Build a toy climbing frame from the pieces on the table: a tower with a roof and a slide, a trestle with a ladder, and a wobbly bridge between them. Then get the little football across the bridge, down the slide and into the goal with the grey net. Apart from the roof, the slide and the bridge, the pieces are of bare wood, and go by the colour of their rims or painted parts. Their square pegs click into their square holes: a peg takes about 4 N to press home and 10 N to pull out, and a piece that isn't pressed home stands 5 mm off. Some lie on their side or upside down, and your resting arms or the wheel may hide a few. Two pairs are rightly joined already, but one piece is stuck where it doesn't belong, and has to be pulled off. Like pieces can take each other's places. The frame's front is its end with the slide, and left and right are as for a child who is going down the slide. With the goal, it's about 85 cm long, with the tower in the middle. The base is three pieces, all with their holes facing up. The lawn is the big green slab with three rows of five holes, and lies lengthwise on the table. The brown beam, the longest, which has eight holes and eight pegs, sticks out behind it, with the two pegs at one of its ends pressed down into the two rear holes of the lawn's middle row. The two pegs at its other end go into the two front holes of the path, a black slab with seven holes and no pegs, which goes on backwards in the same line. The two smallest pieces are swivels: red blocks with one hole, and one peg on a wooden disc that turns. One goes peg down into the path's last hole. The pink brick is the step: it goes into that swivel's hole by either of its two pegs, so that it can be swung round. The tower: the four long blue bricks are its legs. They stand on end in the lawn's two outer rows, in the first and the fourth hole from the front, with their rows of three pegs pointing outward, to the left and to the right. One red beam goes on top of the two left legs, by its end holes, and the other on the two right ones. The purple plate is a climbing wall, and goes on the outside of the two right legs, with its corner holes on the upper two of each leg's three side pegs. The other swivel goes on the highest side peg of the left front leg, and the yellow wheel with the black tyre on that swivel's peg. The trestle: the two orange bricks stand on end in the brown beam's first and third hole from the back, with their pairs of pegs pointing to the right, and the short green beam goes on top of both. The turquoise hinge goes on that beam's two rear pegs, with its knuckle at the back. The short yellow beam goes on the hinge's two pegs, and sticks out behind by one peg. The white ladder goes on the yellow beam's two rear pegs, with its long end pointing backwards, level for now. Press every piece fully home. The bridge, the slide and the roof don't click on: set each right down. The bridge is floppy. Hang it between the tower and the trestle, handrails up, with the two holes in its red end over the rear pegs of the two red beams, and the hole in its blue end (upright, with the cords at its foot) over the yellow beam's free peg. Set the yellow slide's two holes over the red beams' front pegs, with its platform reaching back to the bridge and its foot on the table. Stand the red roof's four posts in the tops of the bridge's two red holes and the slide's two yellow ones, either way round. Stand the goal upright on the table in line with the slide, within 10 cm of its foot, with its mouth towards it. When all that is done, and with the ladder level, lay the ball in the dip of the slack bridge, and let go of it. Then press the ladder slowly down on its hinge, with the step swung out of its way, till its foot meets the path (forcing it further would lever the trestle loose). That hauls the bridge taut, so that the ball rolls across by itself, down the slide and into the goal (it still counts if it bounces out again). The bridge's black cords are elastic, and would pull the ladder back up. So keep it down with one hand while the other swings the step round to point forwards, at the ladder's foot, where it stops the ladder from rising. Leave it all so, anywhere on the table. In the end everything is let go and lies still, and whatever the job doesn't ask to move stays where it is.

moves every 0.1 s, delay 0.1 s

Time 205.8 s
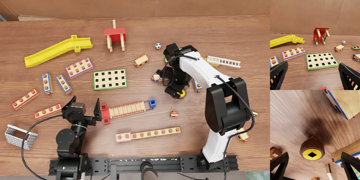C570 R551707325520597489559497581090 L451676307512515598599497488091

R507520486495502499500
R507515488496502500500
R507512488496502500500
R507509488496502499500
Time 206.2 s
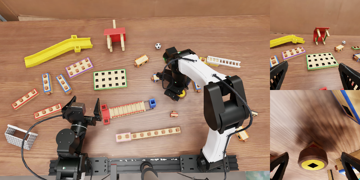C570 R551710325520597489559497581090 L451676307512515598599497488091

R505507488496501499500
R505507489496501500500
R505506489496501500500
R505506489496501499500
R505506488496501499500
R504505491497501500460
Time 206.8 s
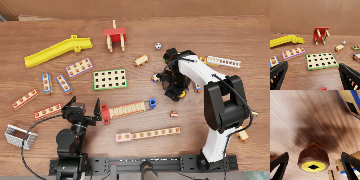C570 R552711323520597487559498581090 L451676307512515598599497488091

R503503495498501500460
R501501498499501500460
R500500499499501500460
R500500499500500500460
